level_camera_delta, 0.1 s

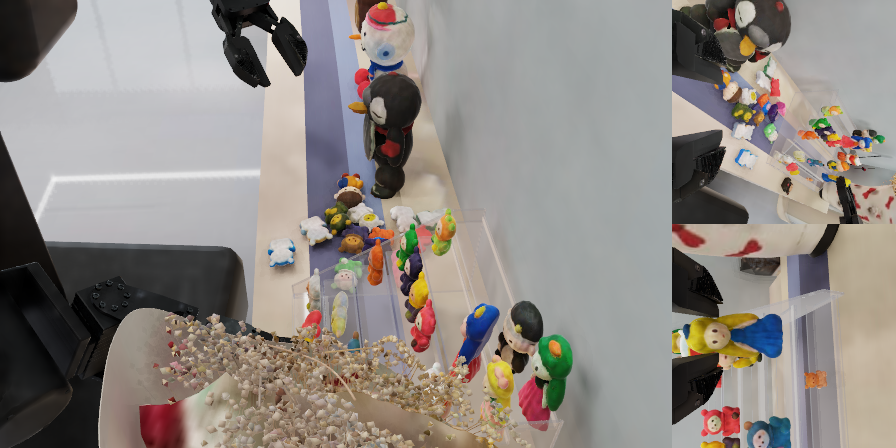R 15 556 353, 89 45 -6, 7 1 100, 37. L -84 495 916, 49 56 -67, -81 0 -59, 48. Camera 681, 0 66 75, 100 0 0

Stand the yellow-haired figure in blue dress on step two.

R500506500501501500493 L500500500500500500501
